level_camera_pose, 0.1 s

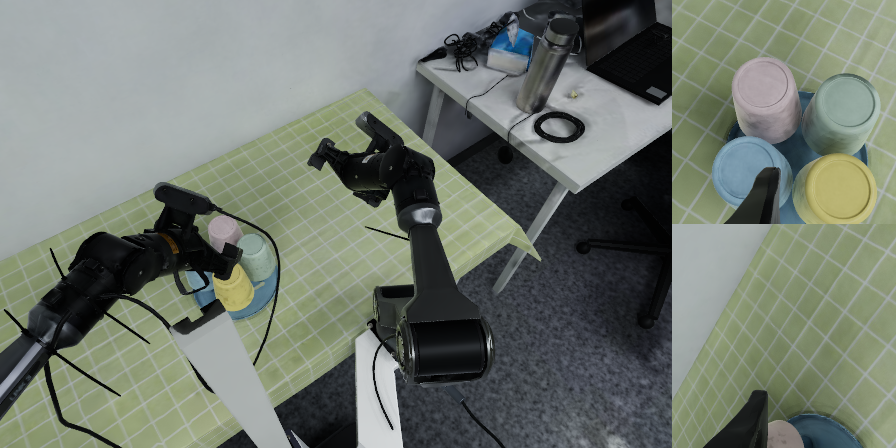R 4 629 553, -46 70 55, 77 62 -16, 100. L -202 621 395, 23 77 59, 93 1 -38, 90. Camera 878, 0 82 58, 100 0 0
R501657388454570555577562484100 L450655349523577559593501462090

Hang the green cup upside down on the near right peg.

L450656348524578557592500461090
